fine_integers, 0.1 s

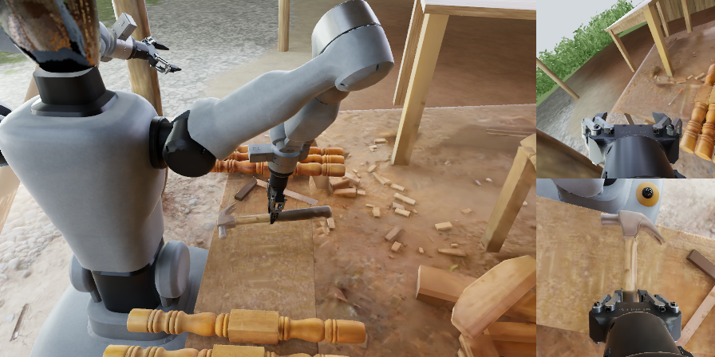R 180 -350 52, 3 14 -99, 97 22 6, 30. L 578 -7 370, 75 -49 -44, -66 -56 -51, 90. Camera -623 -392 781, 80 5 -59, 6 -100 0
17963,-34962,5203,-19159,-23992,-1901,3005,57821,-674,37044,-22058,14726,-16586,8984

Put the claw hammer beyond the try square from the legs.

17357,-34651,4121,-19111,-23960,-1940,0,57673,-538,36522,-22172,14760,-16412,9014
